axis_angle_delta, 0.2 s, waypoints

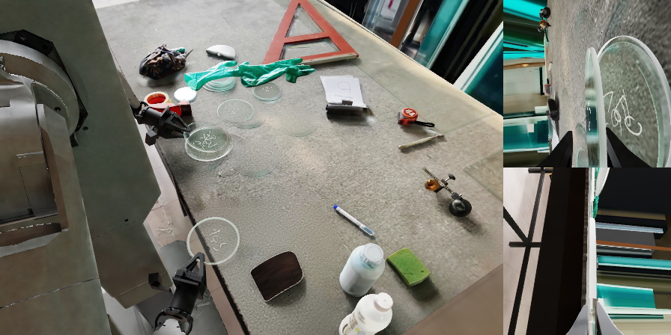R 175 -136 5, 67 74 -1, 0 1 100, 5. L 301 277 62, 69 -66 -30, -30 12 -95, 22. Camera 118 -528 804, 31 57 -76, 88 -47 0

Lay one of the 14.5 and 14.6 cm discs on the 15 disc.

right position: 0.2 0.1 0.0; rotation: 0.87 -0.43 -0.24 0.3; gripper: 0.0
left position: 0.1 0.3 0.0; rotation: 0.94 -0.34 -0.09 0.4; gripper: 2.6
